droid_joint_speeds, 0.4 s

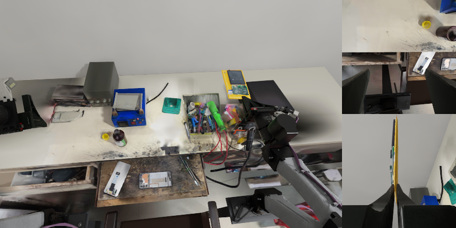R joints 0 58 29 27 2 89, 371 -371 264, 100 -3 -4, -4 -2 -100, 3. L joints 8 82 102 -79 11 0, 292 410 293, 53 -11 -84, 4 -99 16, 82. Camera -19 -11 814, 52 -8 -85, -9 -100 3

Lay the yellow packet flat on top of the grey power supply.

[0.54, 0.17, 0.06, 0.09, 0.50, 0.01, 1.00, -0.15, -0.20, -0.38, 0.38, 0.17, -0.49, 0.14]
